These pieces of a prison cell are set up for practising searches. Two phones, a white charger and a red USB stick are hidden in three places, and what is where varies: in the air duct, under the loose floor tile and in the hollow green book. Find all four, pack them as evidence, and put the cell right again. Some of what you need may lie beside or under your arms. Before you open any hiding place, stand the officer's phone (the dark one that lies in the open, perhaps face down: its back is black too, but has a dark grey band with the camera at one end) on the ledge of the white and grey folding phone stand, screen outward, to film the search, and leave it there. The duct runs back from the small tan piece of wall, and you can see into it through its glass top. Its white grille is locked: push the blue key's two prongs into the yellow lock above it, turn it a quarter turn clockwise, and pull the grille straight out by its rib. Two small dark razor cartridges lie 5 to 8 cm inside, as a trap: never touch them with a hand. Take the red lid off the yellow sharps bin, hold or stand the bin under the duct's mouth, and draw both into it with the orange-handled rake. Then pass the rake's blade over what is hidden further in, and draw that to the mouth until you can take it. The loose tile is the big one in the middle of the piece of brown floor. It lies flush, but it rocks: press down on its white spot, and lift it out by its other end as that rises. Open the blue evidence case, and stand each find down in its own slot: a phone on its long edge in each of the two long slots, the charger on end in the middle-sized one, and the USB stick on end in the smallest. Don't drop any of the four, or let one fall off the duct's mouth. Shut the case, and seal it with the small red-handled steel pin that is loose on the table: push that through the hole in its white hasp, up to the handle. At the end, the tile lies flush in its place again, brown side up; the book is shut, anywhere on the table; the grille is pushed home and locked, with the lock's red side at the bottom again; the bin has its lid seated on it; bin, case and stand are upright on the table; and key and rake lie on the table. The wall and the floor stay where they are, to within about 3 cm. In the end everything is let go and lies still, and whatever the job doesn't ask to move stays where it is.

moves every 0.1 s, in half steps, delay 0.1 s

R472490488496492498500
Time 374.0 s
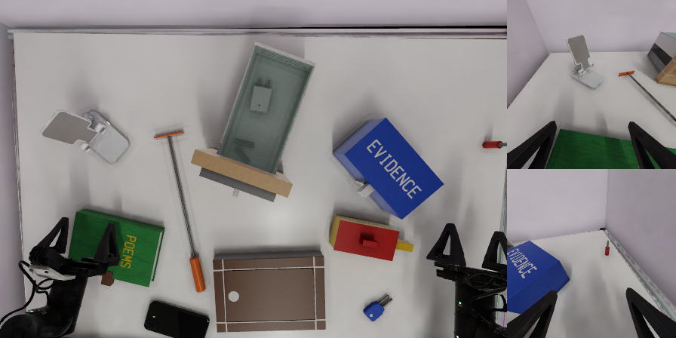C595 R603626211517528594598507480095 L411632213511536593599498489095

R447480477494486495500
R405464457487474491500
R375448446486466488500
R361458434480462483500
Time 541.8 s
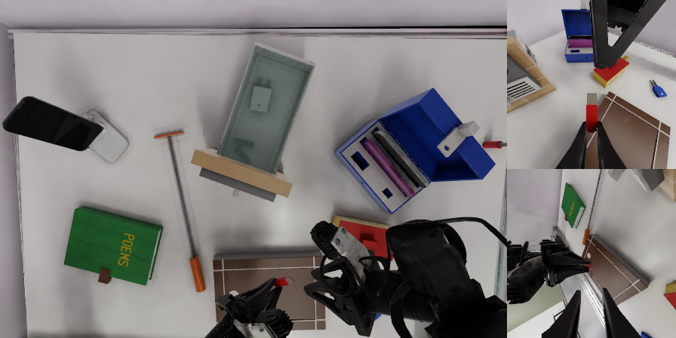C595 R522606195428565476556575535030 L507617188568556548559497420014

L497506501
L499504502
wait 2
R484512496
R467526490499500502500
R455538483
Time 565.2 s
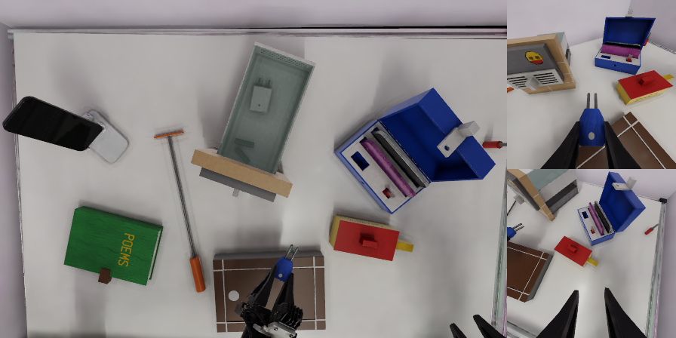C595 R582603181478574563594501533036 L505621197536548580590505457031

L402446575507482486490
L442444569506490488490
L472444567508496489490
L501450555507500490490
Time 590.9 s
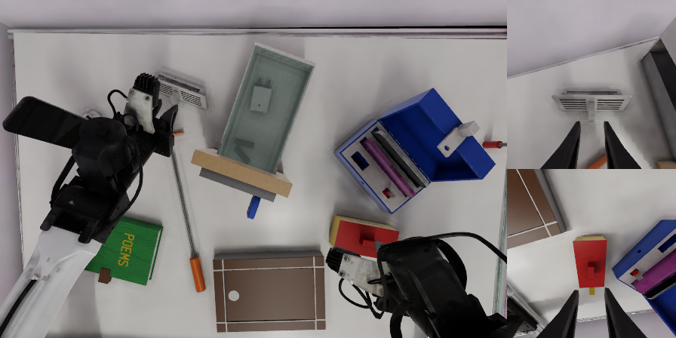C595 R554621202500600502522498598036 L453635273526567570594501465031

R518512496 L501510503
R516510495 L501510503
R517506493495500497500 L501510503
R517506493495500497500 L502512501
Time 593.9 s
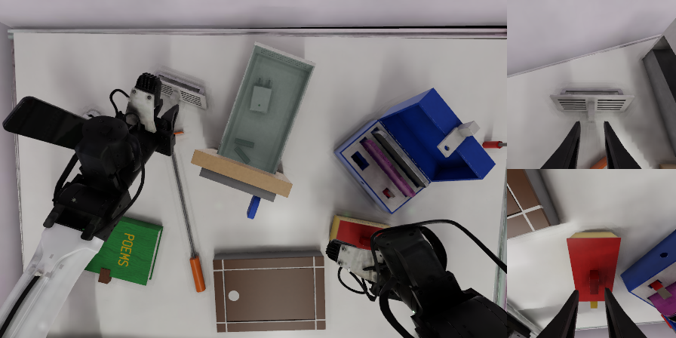C595 R558632201501600500521500598036 L453636273525567569594501465031

R491530509
R491526509
R492520507
R493514510501500503464
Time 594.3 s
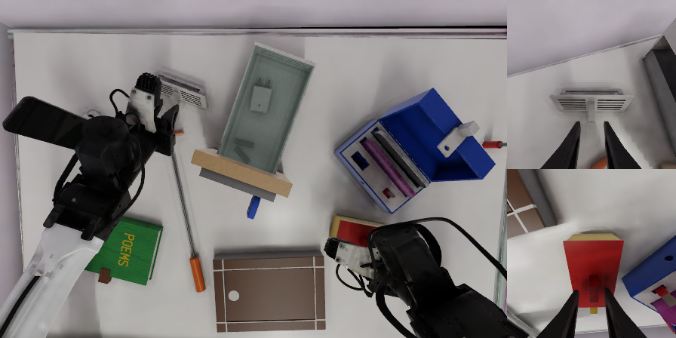C595 R558634201501600500521500598036 L453636273525567569594501465031

R492514507501500503464
R493514505499500502479
R493514505499500502489
R493512505499500502489
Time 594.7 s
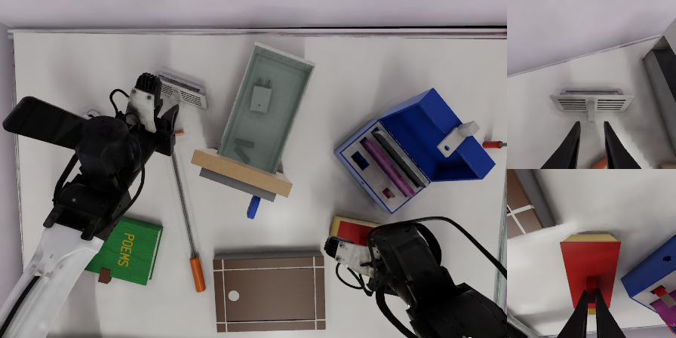C595 R558634201501600500521500598012 L453636273525567569594501465031

R494512503499500502489
R495512502
R495512502
R495512502
R495512502
R495512502
R495512502
R495512502
R495512502
R495512502
R495512502
R495512502
R495512502
R495512502
R495504502
R495496502
R495486502
R494478503
R495448493
R499418481
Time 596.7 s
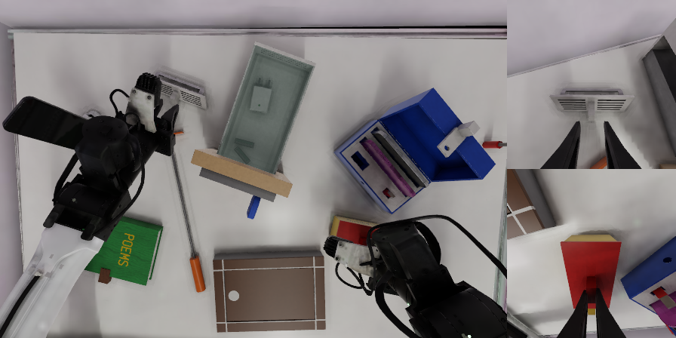C595 R557634202501600499521501598012 L453636273525567569594501465031

R509408430502496501490
R519406386504492502490
R532430343505488503490
R537456330505486503490
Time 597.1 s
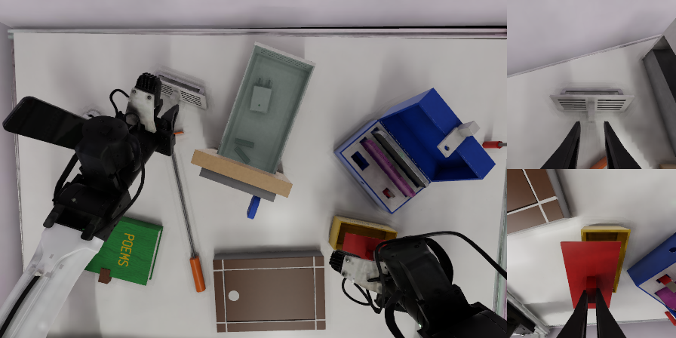C595 R560627190502600498518502598012 L453636273525567569594501465031

R540502345505488503490
R539536369505490503490
R529556405506492505490
R521560430510494507490
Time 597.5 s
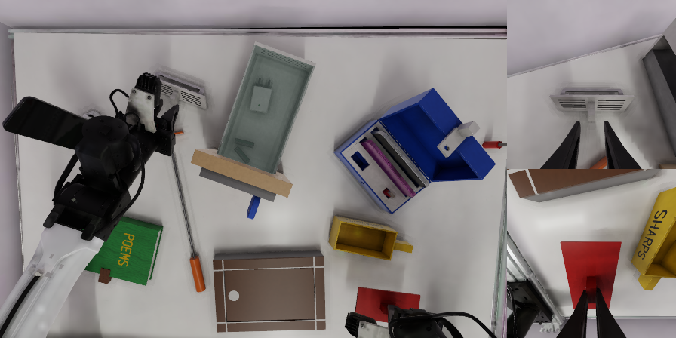C595 R569632164505600494510505599012 L453636273525567569594501465031

R504556471513498509490
R491554495515498510490
R482540513515500510490
R479530518513500509490
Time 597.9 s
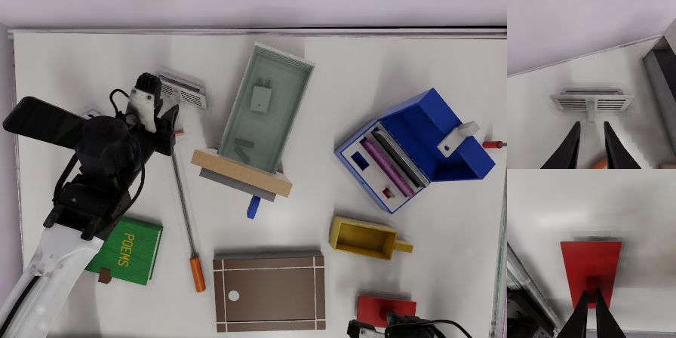C595 R572642158503600496509504600012 L453636273525567569594501465031

R482516513510500507490
R486504511506500505490
R489502503
R492502503
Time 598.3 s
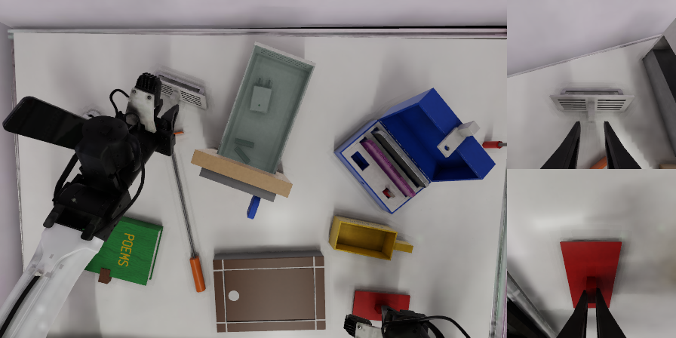C595 R571644159502600498509502600012 L453636273525567569594501465031

R492502503
R492502503
R492502503
R492502503
R493502501
R495502502
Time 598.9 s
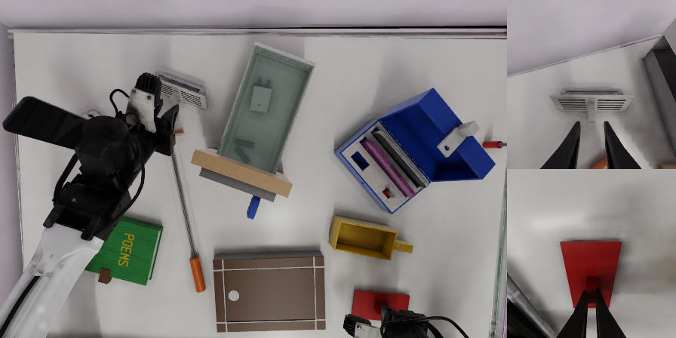C595 R571644159502600499509501600012 L453636273525567569594501465031

R495502502
R496502500
R496502500
R496502500
R495502502
R496502500
R496502500
R495502502
R496502500
R496502500502500501525
R495502502502500501525
R496502500501500503523
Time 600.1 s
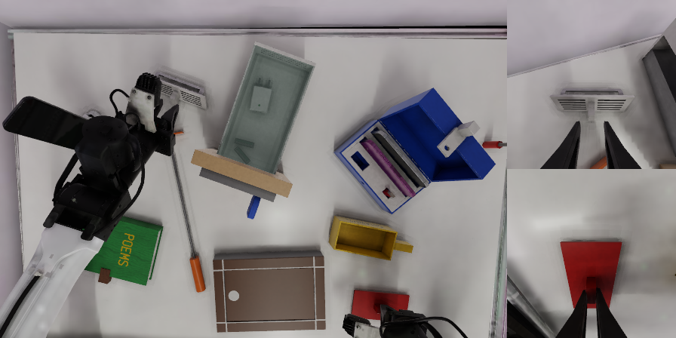C595 R570645160501600500509500600035 L453636273525567569594501465031

R501496498
R506494497
R507494495
R509494496
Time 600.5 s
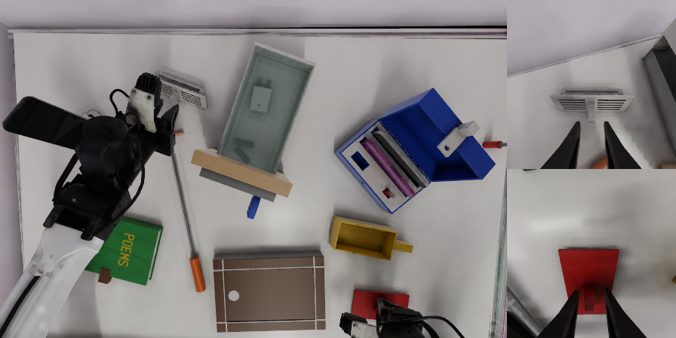C595 R569645160500600500509500600036 L453636273525567569594501465031

R507494495
R506494497
R505466498
R504438502
R508410529505502521500
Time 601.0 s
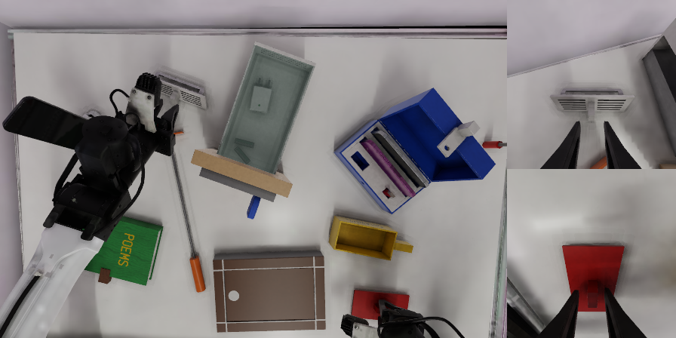C595 R570643159501600499509501600036 L453636273525567569594501465031

R511396557509504539500
R520410574510504555500
R518428577509498561500
R508448576508490567500
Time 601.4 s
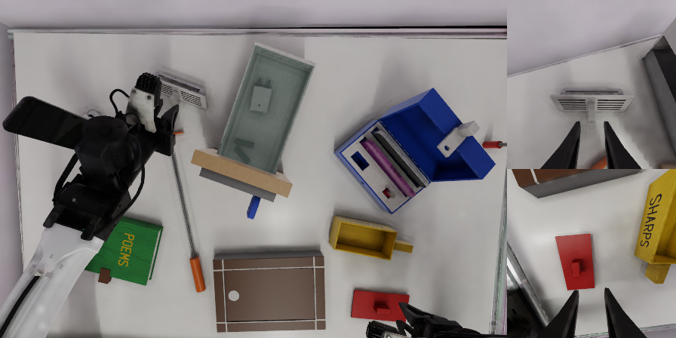C595 R575629169481598505520498598036 L453636273525567569594501465031

R500456581512488572500
R494464585515486575500
R493466591518488577500
R491470595523490577500
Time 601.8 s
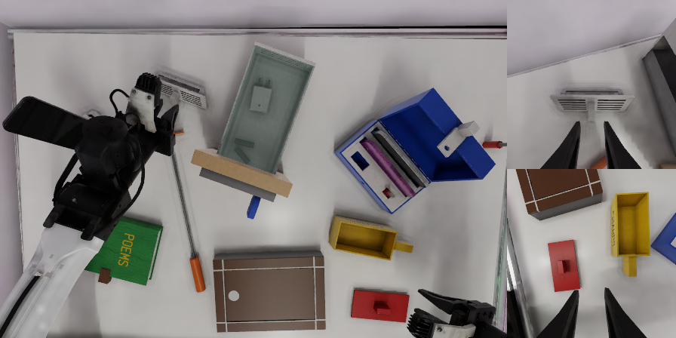C595 R579626178452587507523505597036 L453636273525567569594501465031

R494470598527492575500
R493478591528492568500
R496484586528494564500
R493500571525496551500
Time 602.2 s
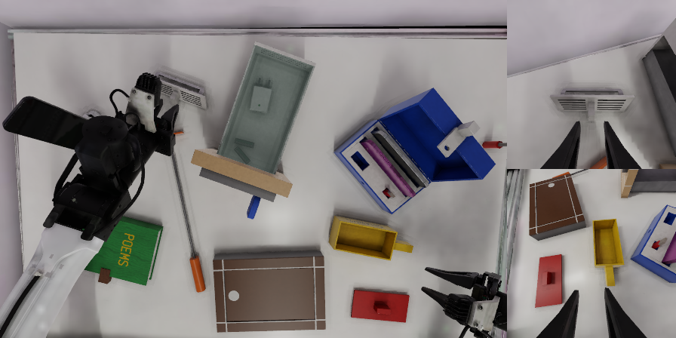C595 R581626190427568511522508597036 L453636273525567569594501465031

R492514559523496542500
R489516542522496527500
R491518534519498519500
R493508526519498512500
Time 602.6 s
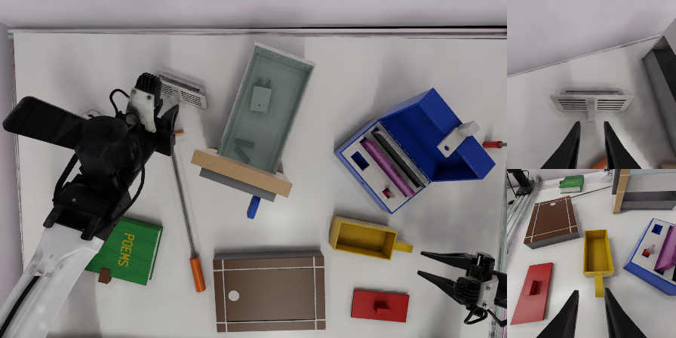C595 R580630195419557514521506598036 L453636273525567569594501465031

R495504518513500509500
R496504512509498509500
R495504509507498508500
R496504507504498509500
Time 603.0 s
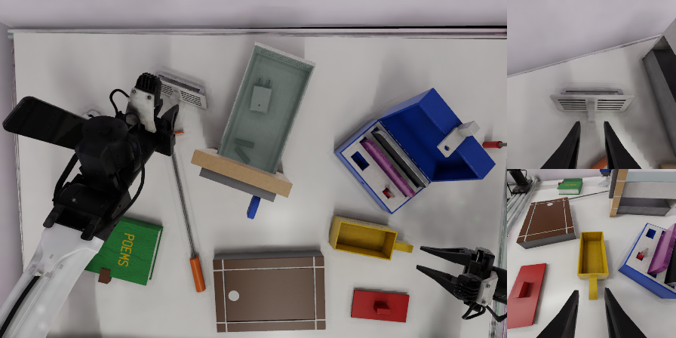C595 R580630196418555516521503598036 L453636273525567569594501465031

R496504507504500509500
R497502505503500506500
R499500506
hold
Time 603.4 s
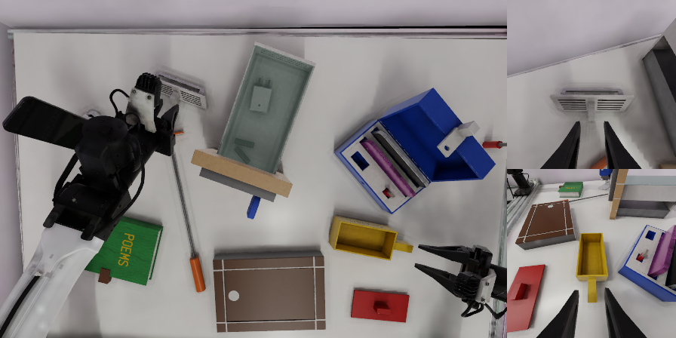C595 R580630197417553517520502598036 L453636273525567570594501465031

hold
hold
hold
hold
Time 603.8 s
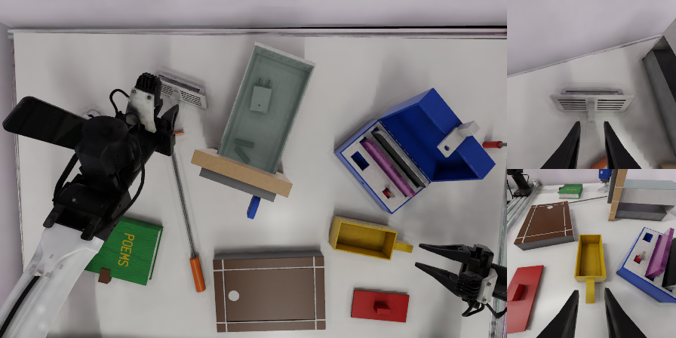C595 R580630197416552517520501598036 L453636273525567570594501465031

hold
R497524496
R496540498
R494550499
R495538504
R496528507
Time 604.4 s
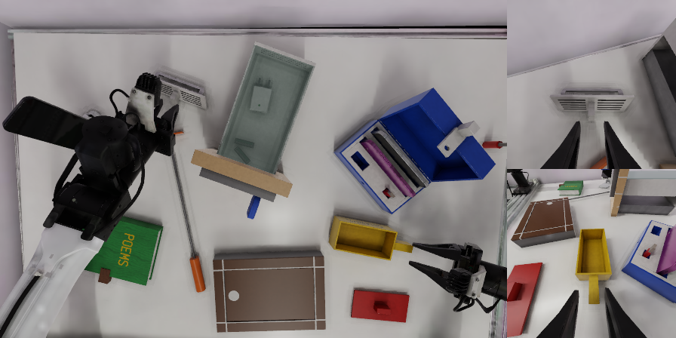C595 R579637196416552516520503598036 L453636273525567570594501465031

R497522510
R495524506
R495524504
R495520504
